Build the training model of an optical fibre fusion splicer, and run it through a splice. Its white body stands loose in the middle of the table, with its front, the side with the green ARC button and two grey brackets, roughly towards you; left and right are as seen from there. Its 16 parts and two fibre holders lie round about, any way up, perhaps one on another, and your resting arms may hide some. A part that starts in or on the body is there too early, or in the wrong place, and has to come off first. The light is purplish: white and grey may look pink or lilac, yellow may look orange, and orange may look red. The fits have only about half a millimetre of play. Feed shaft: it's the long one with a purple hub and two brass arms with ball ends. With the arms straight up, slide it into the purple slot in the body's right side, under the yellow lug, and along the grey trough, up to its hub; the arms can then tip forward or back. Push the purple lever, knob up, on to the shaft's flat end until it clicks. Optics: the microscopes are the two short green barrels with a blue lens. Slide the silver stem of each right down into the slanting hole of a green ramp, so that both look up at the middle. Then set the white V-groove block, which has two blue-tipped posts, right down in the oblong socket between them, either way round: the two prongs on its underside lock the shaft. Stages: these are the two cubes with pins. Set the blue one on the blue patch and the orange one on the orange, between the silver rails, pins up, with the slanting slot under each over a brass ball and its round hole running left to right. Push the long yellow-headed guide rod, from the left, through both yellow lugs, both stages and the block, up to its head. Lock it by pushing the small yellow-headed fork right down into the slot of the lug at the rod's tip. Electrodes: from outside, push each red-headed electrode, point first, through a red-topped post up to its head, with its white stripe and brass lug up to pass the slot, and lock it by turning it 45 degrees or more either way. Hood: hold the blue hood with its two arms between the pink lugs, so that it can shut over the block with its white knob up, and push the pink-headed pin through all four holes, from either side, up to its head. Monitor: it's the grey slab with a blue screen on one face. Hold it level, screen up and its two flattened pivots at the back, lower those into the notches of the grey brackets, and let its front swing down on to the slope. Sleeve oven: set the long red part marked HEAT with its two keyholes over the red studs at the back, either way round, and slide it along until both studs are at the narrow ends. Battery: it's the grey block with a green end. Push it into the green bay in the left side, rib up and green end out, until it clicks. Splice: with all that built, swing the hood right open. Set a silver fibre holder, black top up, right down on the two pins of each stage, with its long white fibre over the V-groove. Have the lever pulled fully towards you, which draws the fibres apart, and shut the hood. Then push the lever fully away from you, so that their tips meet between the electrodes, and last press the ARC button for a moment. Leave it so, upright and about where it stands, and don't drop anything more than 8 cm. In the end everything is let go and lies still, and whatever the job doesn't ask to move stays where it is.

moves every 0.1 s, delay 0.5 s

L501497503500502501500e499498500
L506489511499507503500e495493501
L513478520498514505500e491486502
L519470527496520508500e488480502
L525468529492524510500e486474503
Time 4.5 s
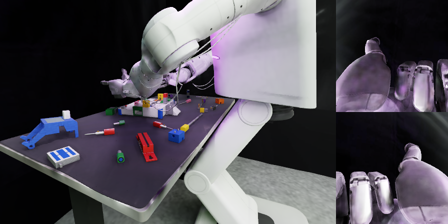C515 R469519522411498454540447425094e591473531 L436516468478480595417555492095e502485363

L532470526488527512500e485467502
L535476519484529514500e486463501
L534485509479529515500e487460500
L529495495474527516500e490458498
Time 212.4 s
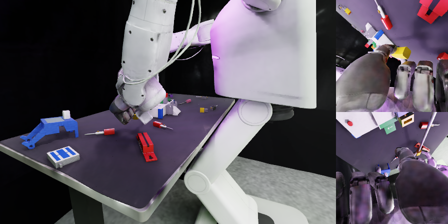C515 R455523453500594467599504511053e551458502 L466544393514575564402504517017e505440330

hold
hold
L496503499496504501490e495497508
L490508498486511502490e485490524
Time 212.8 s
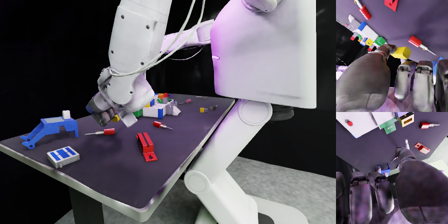C515 R455523453500594467599504511053e551458502 L459542385506577563401499511017e506438330

L490508499484513502490e483488528
L494503500493506501490e492495514
hold
hold
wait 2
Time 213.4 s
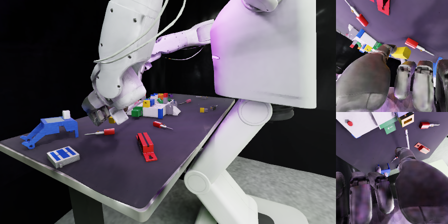C515 R455523453500594467599504511053e551458502 L455544385511586550403499523017e503436334

R502502500e501501502
R506506499502500500500e503502505
R511511499505499500500e505504508
R517514499508498501500e508506511
R520515499509498503500e510507515
R523513498510497504500e512508516
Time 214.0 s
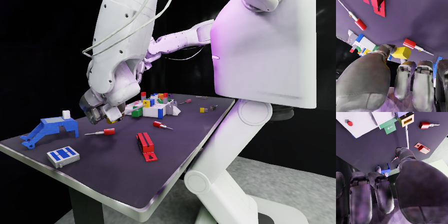C515 R455523453500594467599504512053e552458503 L455544385511586549403499524017e502435337

R524510498511497506500e514509517
R524504497511497509500e516509518
R523497496510497511500e518509519
R523489495509498514500e519509518
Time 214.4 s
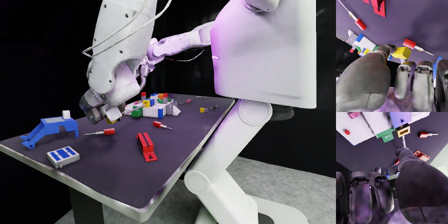C515 R462529452499597477599505515053e555460507 L455544385511586549403499524017e502435337

R522482494508498516500e520508518
R520476495507499517500e520508516
R519471495505499517500e520507515
R519468494503500516500e519506513
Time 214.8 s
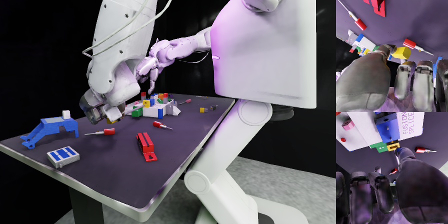C515 R472530450486599493597515522053e562464514 L455544385511586549403499524017e502435337

R517468495502501515500e516504511
R515471496501500513500e514503509
R511478498500500510500e511502507
R506488500500501506500e506501504
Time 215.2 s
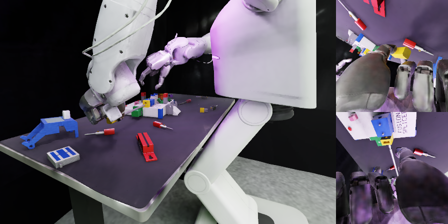C515 R481520447461592503589536527053e570467521 L455544385511586549403499524017e502435337

R502496500e502500501
hold
hold
hold
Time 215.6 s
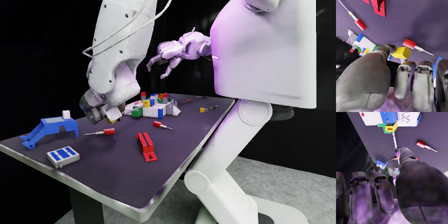C515 R487507445444583504581553527053e575469525 L455544385511586549403499524017e502435337

hold
L501500501
L501500503501500500490
L501500503
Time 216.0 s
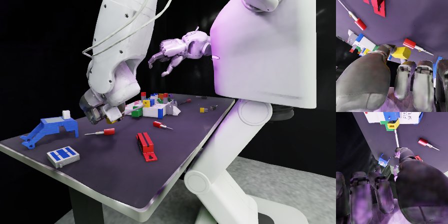C515 R488506445443582505580554527053e576469525 L455544385511586549403499524017e502435337

L502499503502500500490e505505491
L502499504e506506489
L501500502501499500490
hold
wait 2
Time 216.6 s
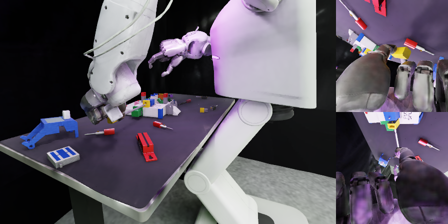C515 R488506445443582505580554527053e576469525 L456544386511585551403499524017e502436336

hold
L500500502
L501500503
L501500503
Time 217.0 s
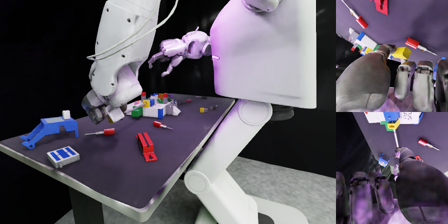C515 R488506445443582505580554527053e576469525 L456544387511585552403498523017e503437334

L501500503
L501500503e503503495
L501500503e504503493
L501500502
L501500503
L501500503
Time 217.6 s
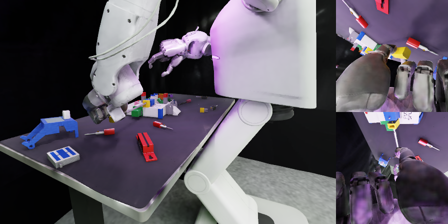C515 R488506445443582505580554527053e576469525 L456544388511585552403498523017e503437334

hold
hold
hold
hold
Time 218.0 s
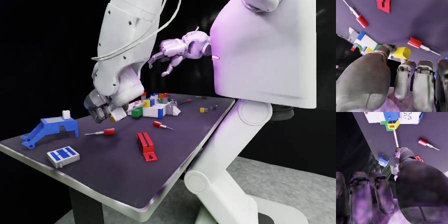C515 R488506445443582505580554527053e576469525 L457544389511585552403498523017e504437333

L501500502
L502500504
L501500504
L501500503
L501500503
L501500502
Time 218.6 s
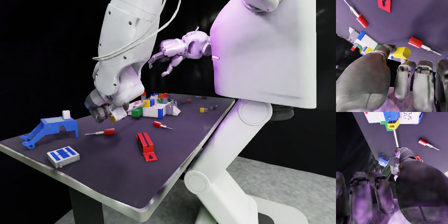C515 R488506445443582505580554527053e576469525 L457544390511585552403498523017e504437333

L501501503
L501501503
L501500502
L501500503
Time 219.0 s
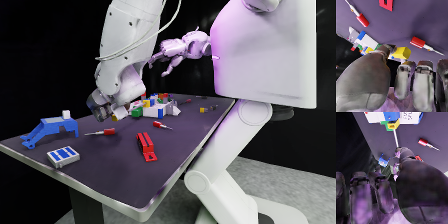C515 R488506445443582505580554527053e576469525 L457544391511585552403498523017e503437334

L501500504
L501500503e502502497
L501500503e502502497
L502500502
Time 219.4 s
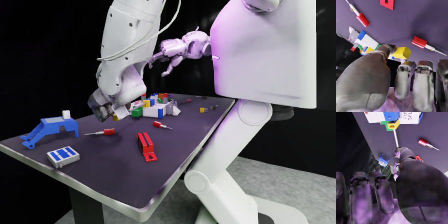C515 R488506445443582505580554527053e576469525 L458544392511585551403498523017e503437334

L501500502
L501500503
L501500504
L501500503
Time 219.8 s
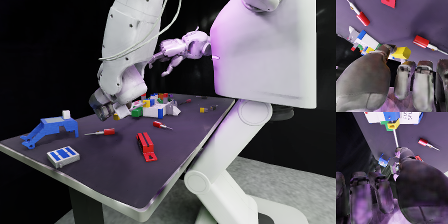C515 R488506445443582505580554527053e576469525 L458544394511585552403498523017e503437334

hold
hold
hold
hold
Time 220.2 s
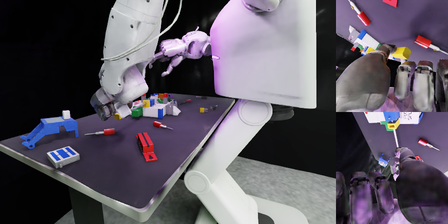C515 R488506445443582505580554527053e576469525 L458544395511585551403498523017e503437334

L501500502
L502500505
L503500509
L503500511
L503500511
L503500510
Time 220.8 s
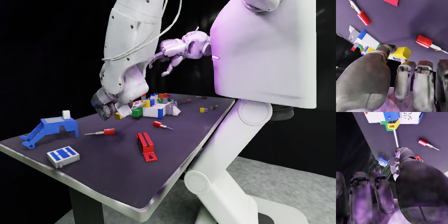C515 R488506445443582505580554527053e576469525 L459544396511585551403498523017e502437335

L502500507
L502500506
L502500507
L502500507
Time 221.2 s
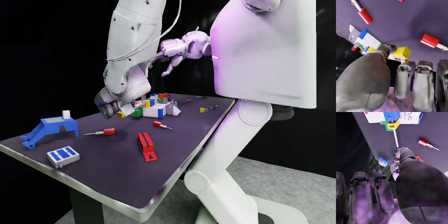C515 R488506445443582505580554527053e576469525 L460544400511585551403498523017e501437336

L502500506
L502500506
L502500506
L502500505
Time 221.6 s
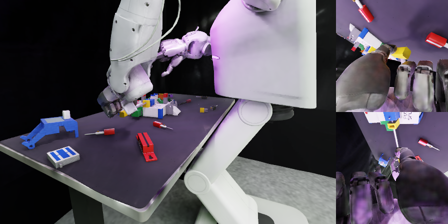C515 R488506445443582505580554527053e576469525 L461544403511585551403498523017e500437338

L501500504
L501500504
L501500503
L501500502
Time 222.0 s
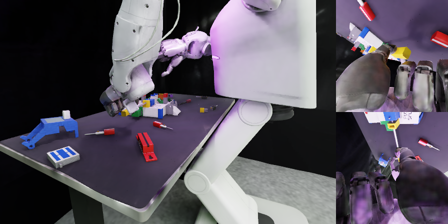C515 R488506445443582505580554527053e576469525 L462544406511585551403498523017e500437339

L501500503
L501500504
L501500503
L501500503e501503497
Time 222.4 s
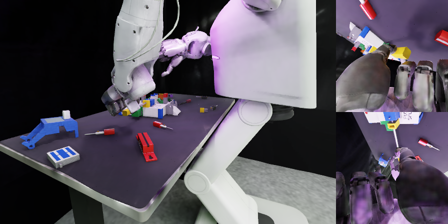C515 R488506445443582505580554527053e576469525 L462544407511585551403498523017e499437340

L501500503e501503497
L501500502
L501500503
L501500503
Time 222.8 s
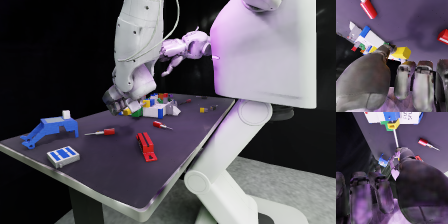C515 R488506445443582505580554527053e576469525 L463544408511585551403498523017e499437341

L501500502
hold
hold
hold
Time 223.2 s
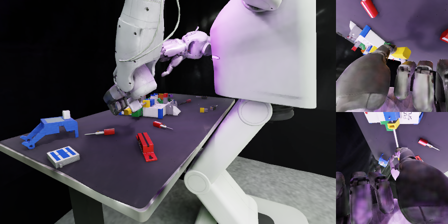C515 R488506445443582505580554527053e576469525 L463544410511585551403498523017e499437340

hold
L501500503
L501500505
L501500503
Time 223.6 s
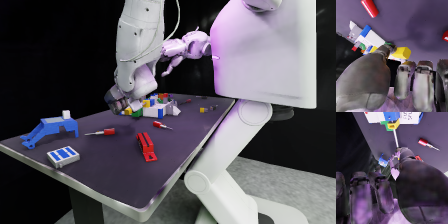C515 R488506445443582505580554527053e576469525 L463544410511585551403498523017e499437341

L501500502
L501500503
L501500503
L501500503
L501500503
L501500504
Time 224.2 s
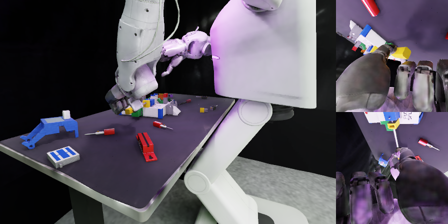C515 R488506445443582505580554527053e576469525 L464544412511585551403498523017e498437342

L501500504
L501500503e501504497
L501500503e501504496
L501500503
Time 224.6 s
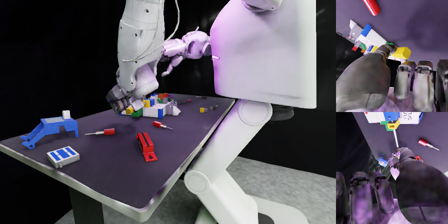C515 R488506445443582505580554527053e576469525 L464544413511585551403498523017e498438342

L502500503
L501500503
L501500502
hold
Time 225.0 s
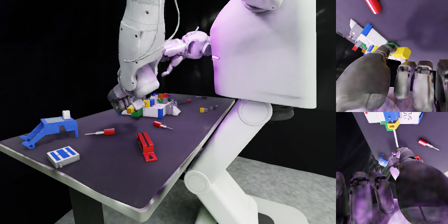C515 R488506445443582505580554527053e576469525 L464544415511585552403498523017e498438343

hold
hold
L501500502501500501490
L502500505
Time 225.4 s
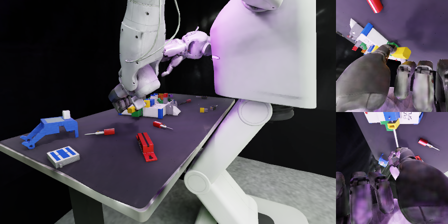C515 R488506445443582505580554527053e576469525 L465544416511585551403498523017e498438343

L501500504
L501500503
L501500504
L501500504
L501500503
L501500503
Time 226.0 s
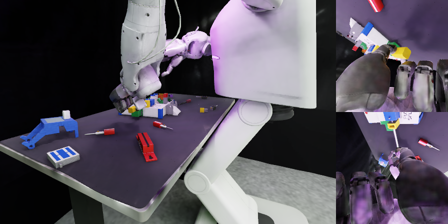C515 R488506445443582505580554527053e576469525 L465544417510585552403497523017e497439343

L501500503
L501500503e501503496
L501500503e501504496
L501501503
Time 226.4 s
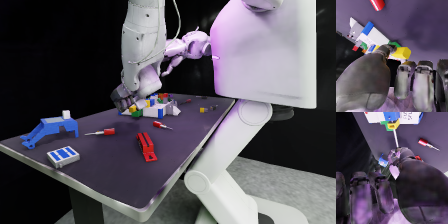C515 R488506445443582505580554527053e576469525 L466544418510585552403497523017e497439344

L501500503
L501500502
L501500503
L501500503
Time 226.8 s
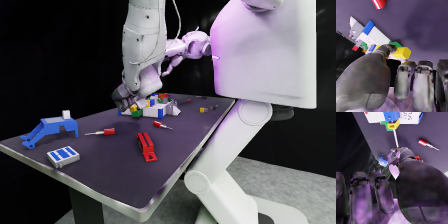C515 R488506445443582505580554527053e576469525 L466544420510585552403497523017e497439344

L501500503
L501500503
L501500503
hold
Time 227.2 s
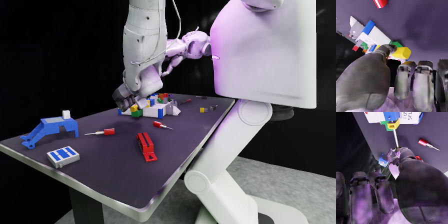C515 R488506445443582505580554527053e576469525 L466544421510585552403497523017e497440345

Le501503496
Le502503496
hold
hold
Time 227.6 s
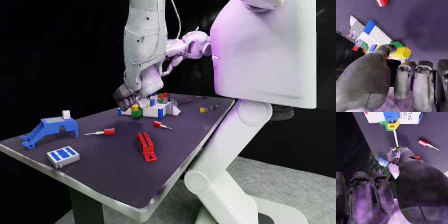C515 R488506445443582505580554527053e576469525 L467544422510585552403497523017e496440345

hold
hold
L500500500500500500518
L500500500500500500518
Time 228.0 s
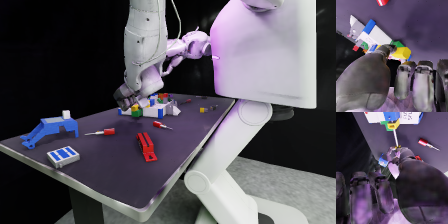C515 R488506445443582505580554527053e576469525 L467544422510585552403497523017e497440345

L500500500500500500513
hold
hold
hold
hold
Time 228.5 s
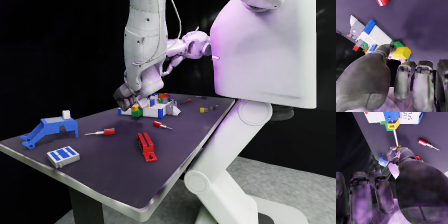C515 R488506445443582505580554527053e576469525 L467544422510585552403497523029e497440345

L499500497
L498501494
L497500494
L498500494
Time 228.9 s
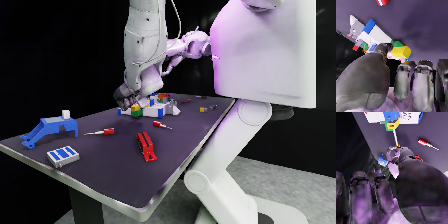C515 R488506445443582505580554527053e576469525 L467544422510585552403497523031e497440344

L498500495
L498500496
L498500497
L499500497
L499500496
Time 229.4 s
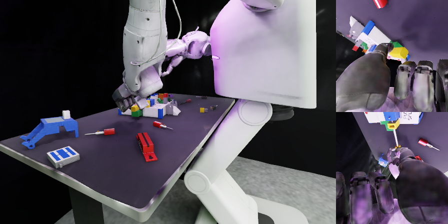C515 R488506445443582505580554527053e576469525 L466544420510585552403497523031e497441343

L499500496
L498500497
L498500497
L499500497
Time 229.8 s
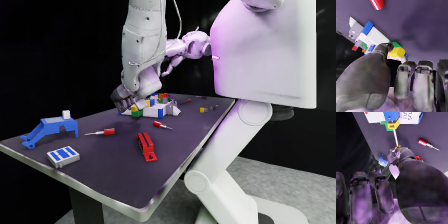C515 R488506445443582505580554527053e576469525 L465544418510585552403497523031e498441342

L499500497
L499500497
L498500496
L498500496
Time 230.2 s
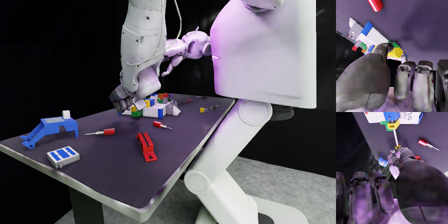C515 R488506445443582505580554527053e576469525 L465544417510585552403497523031e498441341

L499500497
hold
hold
hold
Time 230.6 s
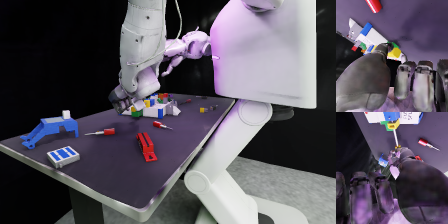C515 R488506445443582505580554527054e576469525 L464544415510585552403497523031e499441340

hold
L500500500501500500474
L500500500501500500474
L500499500500500500493
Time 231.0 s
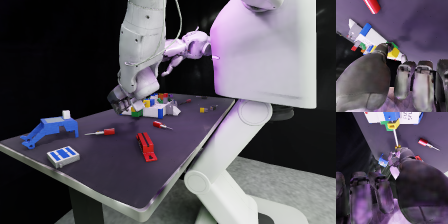C515 R488506445443582505580554527054e576469525 L464544415510585552403497523031e499441340

L500499500500500500506
hold
hold
hold
L501500503
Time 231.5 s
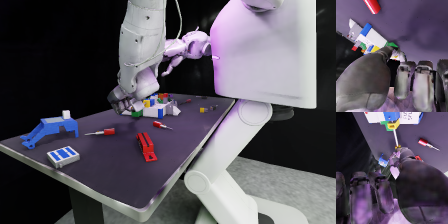C515 R488506445443582505580554527054e576469525 L464544415510584553403497523001e499441340

L502500506
L502500507
L501500506
L501500505
L502500505
L502500505
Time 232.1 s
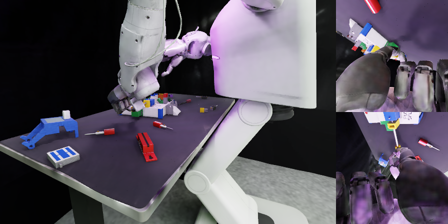C515 R488506445443582505580554527054e576469525 L464544416510584553403497523001e499441340

L501500504
L501500503
L501500503
L501500504
